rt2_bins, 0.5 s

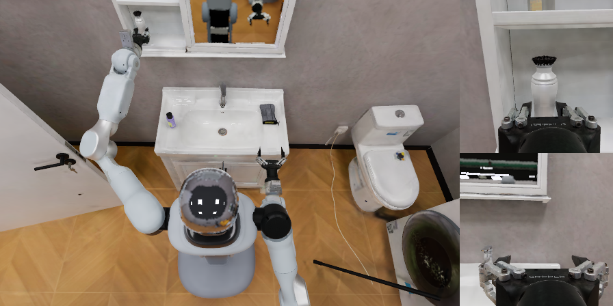R 393 -263 224, 100 -3 2, -3 -100 2, 101. L 865 351 503, 98 -1 -21, -1 -100 0, 42. Camera -179 -43 1269, 45 -2 -89, 0 -100 2

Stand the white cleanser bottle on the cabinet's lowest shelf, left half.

0 128 128 128 128 128 128 0 139 128 114 128 128 128 255
